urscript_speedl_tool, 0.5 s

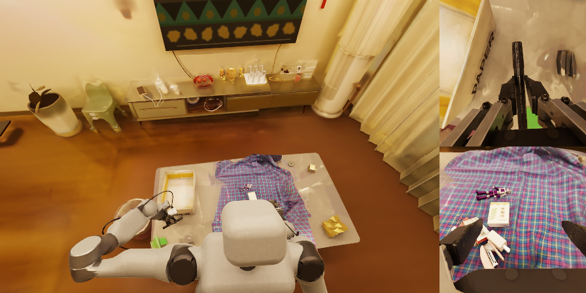R 272 1302 551, -14 60 79, 98 0 17, 100. L -325 1280 411, 25 97 8, 45 -4 -89, 13. Camera 1427, -2 78 62, 100 3 0

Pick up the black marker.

speedl(in_tool([0.000, 0.000, 0.000, 0.00, 0.00, 0.00]), a=5) # right
rq_move(0) # right
speedl(in_tool([0.015, 0.005, -0.012, 0.01, 0.02, -0.04]), a=5) # left
rq_move(255) # left
